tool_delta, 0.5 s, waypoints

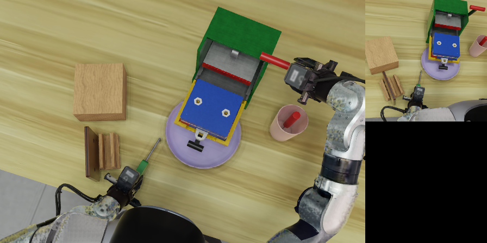R 220 695 294, -35 69 63, -34 54 -77, 33. L -115 958 117, 35 72 60, -86 0 51, 17. Camera 978, 0 97 26, 100 0 0

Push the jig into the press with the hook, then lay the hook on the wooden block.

R500500500500500500501 L416494471543512539483
